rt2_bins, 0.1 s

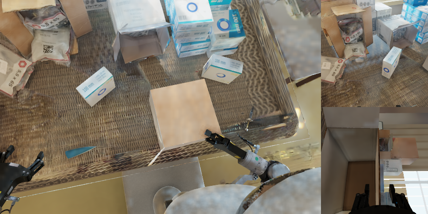R 240 -83 130, 63 78 0, 0 -1 100, 40. L 253 443 228, 76 -28 -58, -35 -94 0, 69. Camera 187 171 855, 23 -15 -96, -15 -98 12

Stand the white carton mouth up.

0 129 129 128 128 128 128 111 128 128 128 128 128 128 0
